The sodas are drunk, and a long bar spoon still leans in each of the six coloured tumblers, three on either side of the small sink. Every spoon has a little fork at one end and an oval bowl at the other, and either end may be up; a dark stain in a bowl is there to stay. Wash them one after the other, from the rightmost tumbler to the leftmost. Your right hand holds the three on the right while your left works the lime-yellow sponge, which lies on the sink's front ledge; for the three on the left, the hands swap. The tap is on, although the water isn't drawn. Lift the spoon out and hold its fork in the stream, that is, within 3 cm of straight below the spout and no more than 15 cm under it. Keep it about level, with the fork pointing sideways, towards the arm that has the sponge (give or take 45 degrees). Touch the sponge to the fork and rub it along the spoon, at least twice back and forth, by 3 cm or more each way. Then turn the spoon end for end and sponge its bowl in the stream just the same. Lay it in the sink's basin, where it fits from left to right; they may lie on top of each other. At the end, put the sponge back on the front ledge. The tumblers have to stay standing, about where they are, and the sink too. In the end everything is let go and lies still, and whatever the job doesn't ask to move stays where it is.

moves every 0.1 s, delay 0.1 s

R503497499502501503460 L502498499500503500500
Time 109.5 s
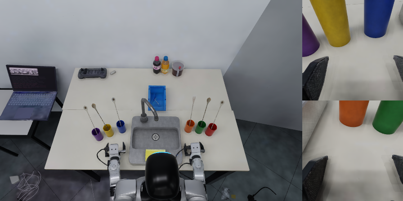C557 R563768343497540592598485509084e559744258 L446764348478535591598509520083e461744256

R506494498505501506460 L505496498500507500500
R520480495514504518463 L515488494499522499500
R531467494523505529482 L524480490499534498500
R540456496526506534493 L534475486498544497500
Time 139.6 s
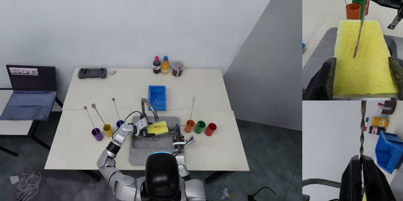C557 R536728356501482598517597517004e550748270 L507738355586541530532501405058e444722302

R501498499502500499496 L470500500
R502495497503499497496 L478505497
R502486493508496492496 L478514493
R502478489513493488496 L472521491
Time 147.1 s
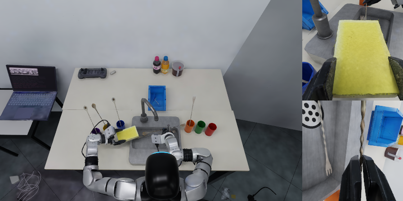C557 R515751356479572567484430570005e560723312 L468739347583539541544500410058e433720284

R470549500482505495496 L495500499e496492497
R480531502489503496496 L495500499e495491497
R488518501493501498496e482507497 L496501499
R495504503499500500514e493504497 L498501500
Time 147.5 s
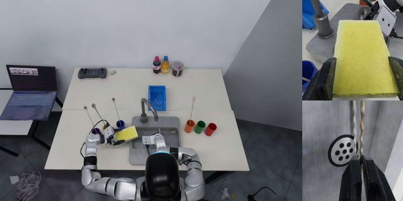C557 R508765356487584553485445582004e548727313 L467739346583539541544500410058e432719284

R496498504502499500514
R494495502503498500510
R495495502
R495496501
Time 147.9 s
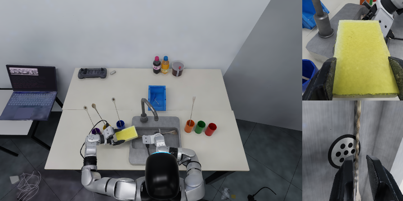C557 R508765356487584553486445582017e547728312 L467739346583539541545499411058e432718284

R494496501
R495496501
R497497501
R498498501
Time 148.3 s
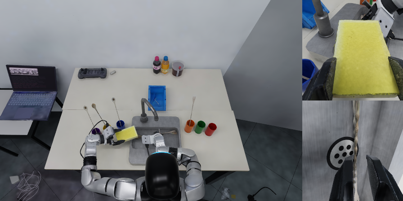C557 R507764357486583554485444581017e547727312 L467739346582539541545499411058e432718284

hold
hold
hold
R500495500501500501500
R500491500503500501500
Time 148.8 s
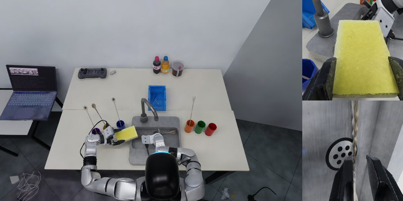C557 R506764357486582555484443581017e547727312 L467739346582539541545499411058e432718284

R503481498508499503500
R509474498512499504500
R525475492519495509500
R537481485523491514500
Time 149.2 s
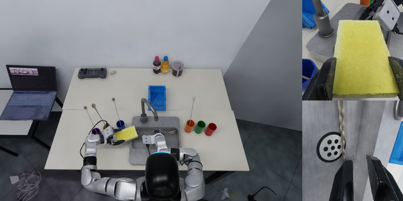C557 R510757356481573565485432572017e556728307 L467739346582539541545499411058e432718284

R545479483526489522515
R539467486528487529515
R539464492523492534508
R536462496517495537500
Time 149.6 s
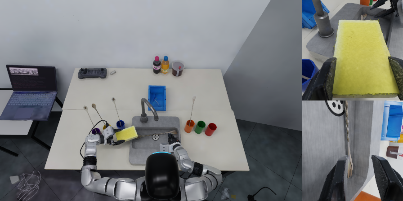C557 R531755349460546579499414550031e578730287 L467739346582539541545499411058e432718284

R536462505508504539500
R541467510500511539500
R540470516491520540500
R542475520484525540500
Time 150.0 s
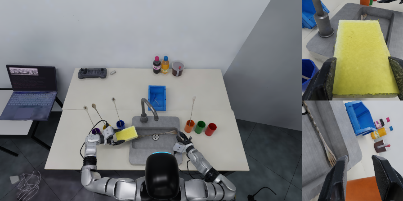C557 R543745352453523585542421544031e585726277 L467739346582539541545499411058e432718284

R539478526478534543500
R536482527473539546500
R530486526473542546500
R528494522473542543500
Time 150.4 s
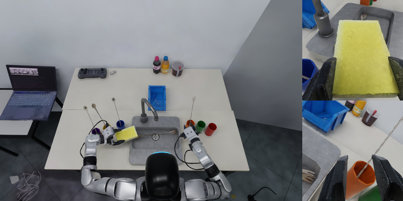C557 R554734364483524595592469525031e579731283 L467739346582539541545499411058e432718284

R519504512479530530500
R514510503484518517500e473505526
R510510497491508506500
R503505497496502502500
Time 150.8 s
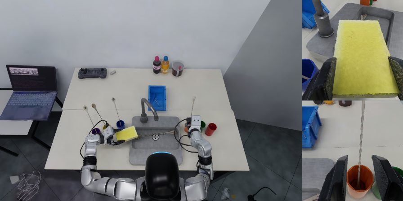C557 R559733369502539592600499499031e568735296 L467739346582539541545499411058e432718284

R501503497
R498502498
R498502498
R498502498
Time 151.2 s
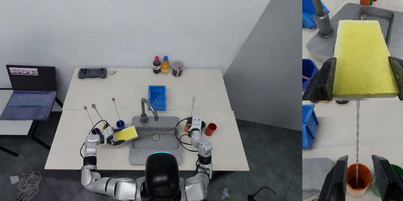C557 R559733368502540592600499498031e567735297 L467739346582539541545499411058e432718284

R499502498
R499502499
hold
hold
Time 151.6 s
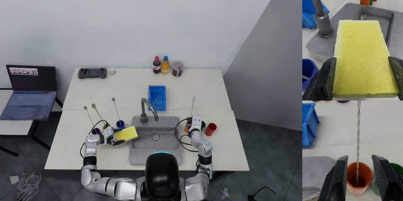C557 R559733368502540591600499499031e567735297 L467739346582539541545499411058e432718284

hold
R500503506500502500500
R500506513500505501500
R502510522500506500500
R503511527501504500500
R503510524
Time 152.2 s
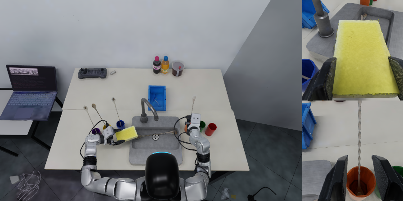C557 R559737374505541591600500495031e566734298 L467739346582539541545499411058e432718284

R504506518
R503502512
R502499508
R501497505501501499469 Le498494499
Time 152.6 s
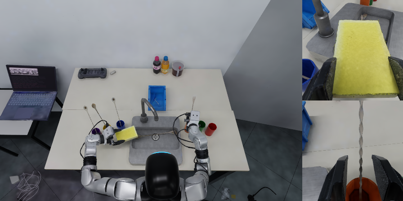C557 R559740378505542591600500494031e566733300 L467739346582539541545499411058e432718284

R501495504501501499469 Le498494499
R501495503502501499483
R500496502
R500496502
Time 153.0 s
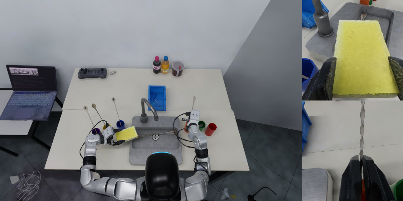C557 R560740379506542591600500494004e566733301 L467740346582539541545499411058e432717284

R500496502
R499492502
R499488502503500500497
R500470502507500500497
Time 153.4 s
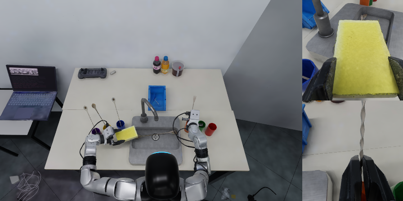C557 R559738379506540592600499494004e566732302 L467739346583539541545499411058e432717284

R501452503510500500497
R501436503510500500497 L500500500
R502432501507500500497 L501500500
R502446499503500500497 L507501501
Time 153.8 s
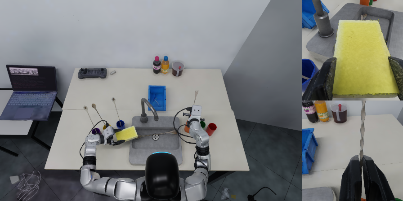C557 R559717381507527596600499493004e565727307 L467739346582539541545499411058e432717284

R502462498 L513502502500502500490
R500485498499499494497 L522505504500503500490
R498500498501499489497 L529507506500504500490
R492511499505498477497 L533509506499504501490
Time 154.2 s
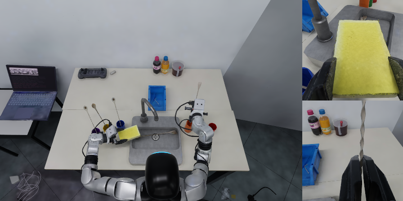C557 R559707381508525596600493494004e566721311 L473740348583538540543500410058e433718286

R486514499508498468497 L534509507499504501490
R483515498510498461497 L535509507499505501490
R480515497510498459497 L535509506500505501490
R480516495510497458497 L534510506500505501490
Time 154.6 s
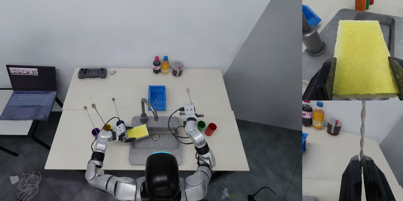C557 R554714380512512599588453495004e570724306 L485742351585538535538501408058e436721291

R481517493509497458497 L534510506500504501490
R481517489509495459496 L533509506499504501490
R480518486509493461496 L530508506499504501490
R481518482510491463496 L527503505500503501490
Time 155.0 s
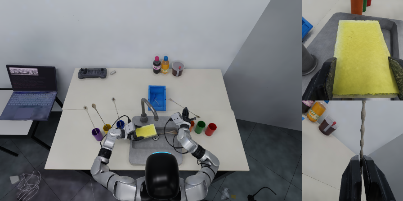C557 R547722376507497600555417494004e573723304 L497744353587538531533501406058e440723296

R480518479510489464496 L523501504
R479518477512487466496 L522496504
R477519475513485467496 L524491503
R480515477513486473496 L518493502
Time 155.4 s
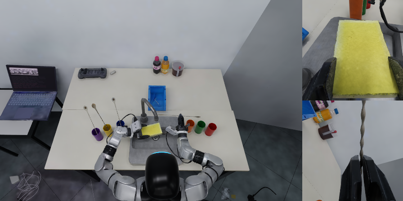C557 R539729369486486598518402489004e576721302 L504743355587539531533501406058e443724299

R485514479512488477496 L513496500
R491507487509493485496 L509498500
R497503493506496491496 L507498499
R501499498504500496496 L505498499
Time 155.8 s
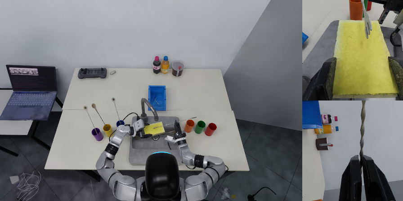C557 R535734363470482594500402481004e578721300 L506742356586540531534501406058e444724301

R503496500503501498496 L505498499
R503496502503501499496 L505498499
R503496502 L505498499
R503496502503501499496 L503498499
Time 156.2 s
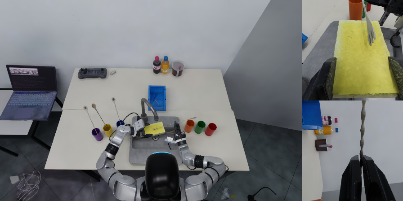C557 R535734363470482593499402480004e578721300 L506742355587539531533501406058e444724301

R503496501503502499496 L502499499
R503496501
R502497501
R501498501
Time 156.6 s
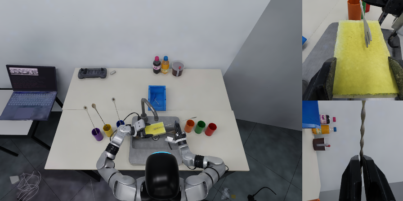C557 R535733363470480593498402478004e578721300 L507742355587539530532501405058e445724301

hold
hold
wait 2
L506495500
L512491500
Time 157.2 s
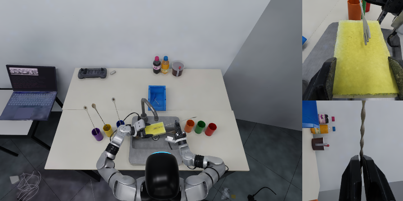C557 R535733363471479593498403478004e578721300 L507741355587539531533502406058e445724302

L517488500
L517489499
L498493496
L479496492
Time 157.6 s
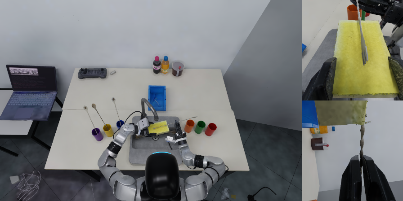C557 R535732363471479593498403477004e578721300 L512738355586540531533502406058e445722302

L467496491
L465495491
L491494498
L516495505
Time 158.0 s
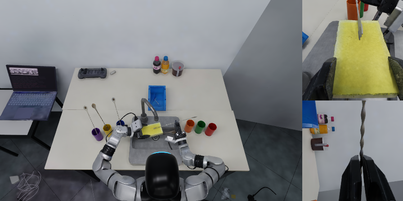C557 R535732363471479593498403477004e578721300 L502738352586540530533501405058e442722300

L532497509
R500502500 L535499509
R500502500 L509499503
R500502500 L482499497
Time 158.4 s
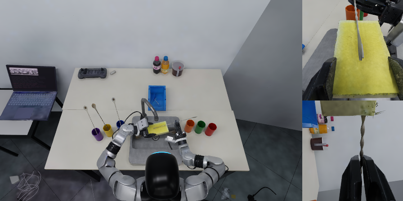C557 R535732363471479593498403477004e578721300 L512738355587540530532501405058e444722302

L465498493
L464495492
L491494498
L517495505
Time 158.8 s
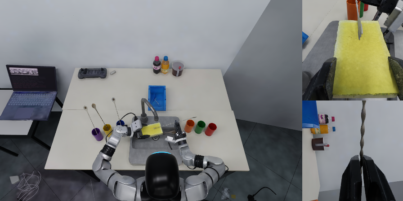C557 R535733363471479593498403478004e578721300 L502738352586540530533501405058e442722300

L532497509
L536498509
L509498503
L483498497
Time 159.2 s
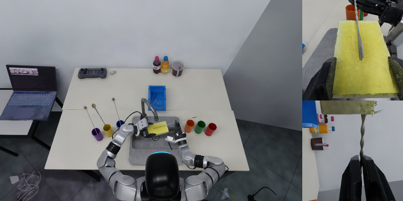C557 R535733363471479593498403477004e578721300 L512738355587540530532500405058e444722302

L465497493
L464495491
R500497498501499501497 L473498494e491502487
R500495497502499502497 L482503498e498506492
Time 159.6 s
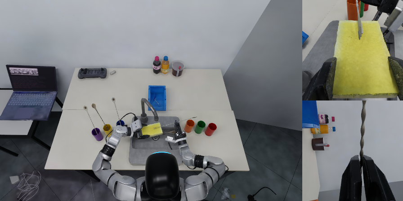C557 R535733363471479593498402478004e578721300 L500738352587540530532501405058e441722298

R500487493503497512497 L480512501
R499479489504494521497 L474520501501499499490
R499472487501490536497 L480516500
R498468486498486546497 L488508500
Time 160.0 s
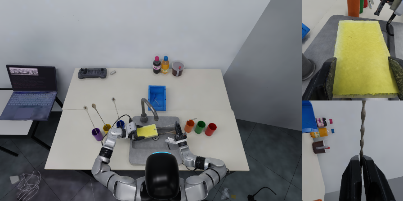C557 R535730360471473592519404478004e580722297 L494743352587539530533501405058e440724295

R498469487495483553497 L495503500
R498470488494482554497 L497502500
R500477492489483555497 L497502500
R501482495485484555497 L498502499
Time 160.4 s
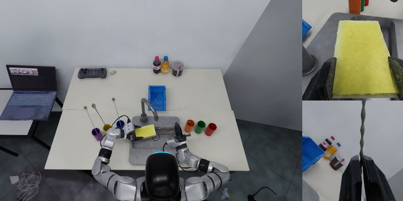C557 R534723355473466590574433497004e582723291 L493744352587538531532502405058e440724295

R501487497483485555497 L498502499
R501488497483486556497e495516487 L498501500
R501489497484487556497e493519487
R503488498484489557497
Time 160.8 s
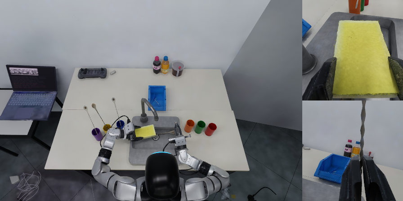C557 R534722354479472594598494520004e581728287 L493744352587538531533501406058e440724295

R503489498485491557497
R503492498484492557497
R503499501481495558497
R503505504477497558497
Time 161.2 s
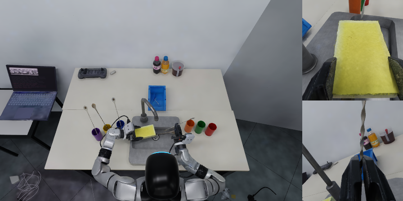C557 R534720353488481597576561522004e576734284 L493744352587538531533501406058e440724295

R503512506475501555497 L505499501
R503517508474503551497e472520500 L511498503
R502519509478505535497e476515503 L528495506
R503518510482504521497 L543493509
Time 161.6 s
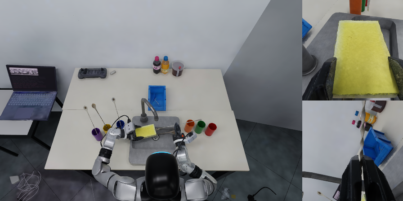C557 R535724356496506600527596496004e569739285 L496743353587538531533501406058e441725296

R502514508488502509497 L538496507
R500510505492501505497 L526500504
R499504502496500503497 L512502502
L507500500
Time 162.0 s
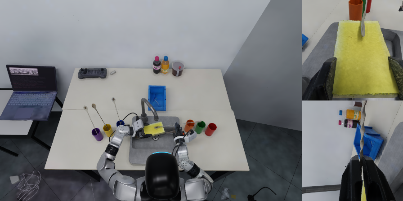C557 R536729359498517598520597483004e566741286 L506742355587538531533501406058e445725300

R498498500 L504500500
R498497500 L504499500
R498497500 L503499500
R498497499 L503499499
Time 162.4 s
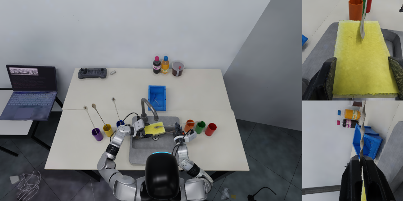C557 R536729359498518598519597483004e566741286 L506742355587538531533501406058e445725301

R499498499 L502500499
R499498499
hold
hold
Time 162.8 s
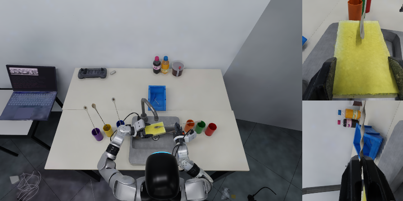C557 R536728359497518598518597483004e566740287 L507742355587538531533501406058e446725301

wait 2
L508495501
L515491501
L519489500
L519490500
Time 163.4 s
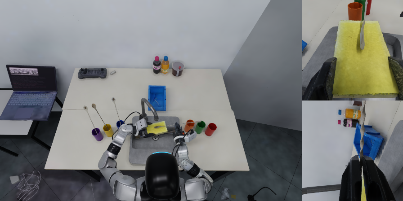C557 R536728359497517598518597483004e566740287 L511739356587539531533502406058e446725302

L499493498
L480495496
L466496496
L463495497
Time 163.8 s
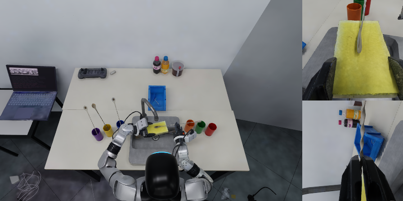C557 R536728359497517599518597484004e566740287 L507738355586540530533501405058e446724302

L489495501
L515495504
L533497504
L537498503
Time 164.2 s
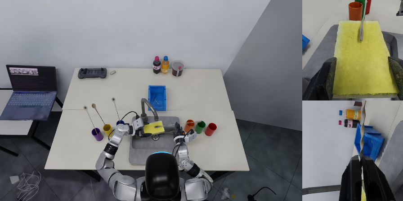C557 R536728359497517599518597484004e566740287 L508738355587539530533500406058e445723301

L510498501
L482498498
L465497497
L463496497
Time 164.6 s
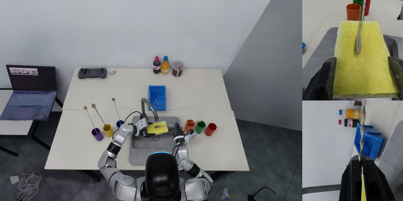C557 R536728359497517598518597484004e566740287 L507738355587540530533501405058e446724302

L489495501
L515495504
L533497505
L537498503
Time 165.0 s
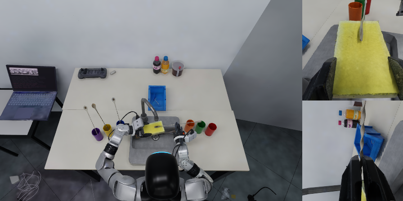C557 R536728359497517598517597484004e566740287 L508738355587539530533500406058e444723301

L510498501
L482498498
L465497497
L462495498
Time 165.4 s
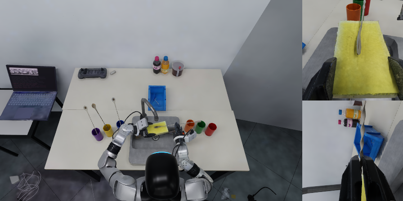C557 R536728359497517598518597484004e566740287 L507739355586540530533501405058e445724302

L473500495501501498490
L484506491
R497503501498500500497 L482510472501505498490
R494505501497500501497 L475510455501507499490
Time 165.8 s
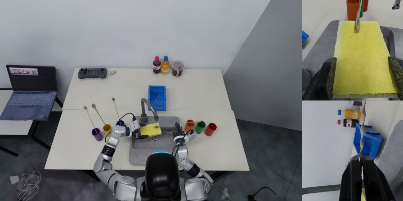C557 R536729359497519598519597482004e565741287 L499741350588539528531500405058e440724295

R484514502492499502497 L479509446502510499490
R476520502487498504497 L489507445502512498490e488504459
R469529502483498504497 L505511452502512498490e497509469
R467534501480499503497 L516516459503512499490
